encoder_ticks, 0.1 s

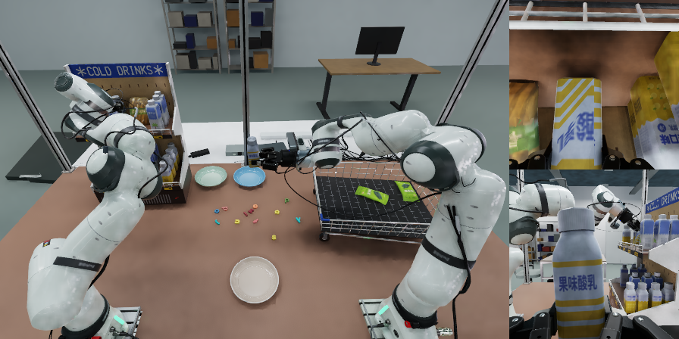R joints 39 8 -10 -123 111 111 -135, 475 -18 405, 0 100 0, 100 0 0, 47. L joints 123 -56 -80 -96 -91 122 -129, 773 636 497, 75 4 -66, -3 100 3, 46. Camera -361 8 996, 79 -3 -61, -4 -100 0
2490,2136,1936,652,3312,3312,511,47,3444,1412,1139,953,1007,3439,579,46

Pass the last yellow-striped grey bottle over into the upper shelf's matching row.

2489,2127,1935,644,3310,3313,512,7,3444,1412,1139,953,1007,3439,579,7
